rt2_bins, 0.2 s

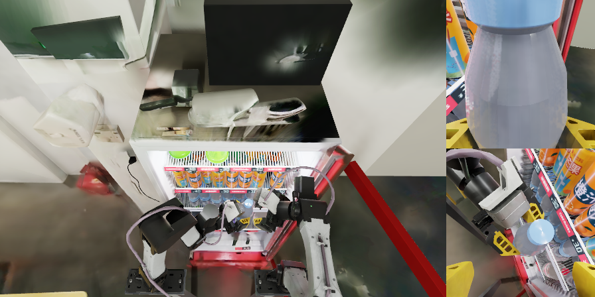R 203 -139 649, 30 65 -70, 93 -35 8, 76. L 240 -90 514, 41 -86 -30, -90 -43 0, 54. Camera -99 -22 1448, 57 1 -82, 1 -100 -1

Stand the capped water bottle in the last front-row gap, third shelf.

0 128 119 139 116 127 117 48 134 120 119 127 128 145 217
